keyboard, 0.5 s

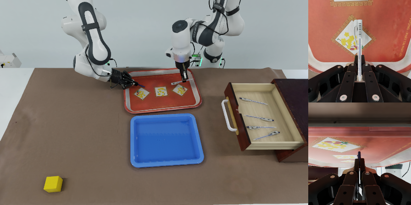R -89 831 738, 82 56 11, -13 0 99, 4. L 186 806 748, 20 98 -1, -10 3 99, 8. Camera 875, 2 81 59, 100 -2 0

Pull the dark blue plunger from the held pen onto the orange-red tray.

R> a1 x4 L> f2 x8
